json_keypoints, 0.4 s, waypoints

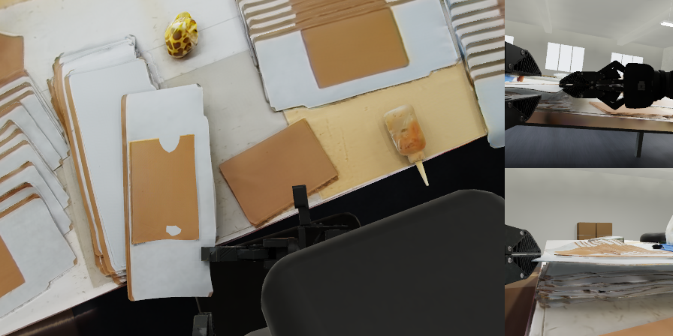R 137 157 54, 24 97 -11, -2 -11 -99, 2. L 21 195 58, 98 -17 -3, -5 -11 -99, 25. Camera 153 66 871, 15 -4 -99, -26 -97 0
{"right": {"points": [108.8, 41.5, 67.1, 137.3, 158.5, 64.5, 137.0, 156.1, 42.7]}, "left": {"points": [-97.6, 215.8, 61.9, 19.4, 192.4, 36.0, 21.6, 197.5, 80.9]}}

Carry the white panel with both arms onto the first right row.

{"right": {"points": [97.8, 46.6, 66.4, 129.1, 162.7, 61.5, 128.6, 160.3, 41.6]}, "left": {"points": [-96.3, 216.0, 50.4, 21.2, 191.9, 27.2, 22.3, 197.5, 72.7]}}
